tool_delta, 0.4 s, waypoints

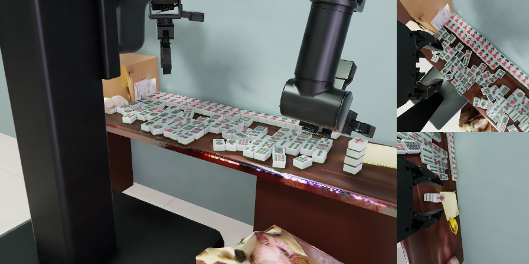R 403 399 979, 62 44 65, 73 -1 -69, 45. L -108 346 1348, -1 100 0, 15 0 -99, 55. Camera 534, 0 39 92, 100 0 0

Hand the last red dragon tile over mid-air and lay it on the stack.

R505499490500500501501 L500501500500500500501
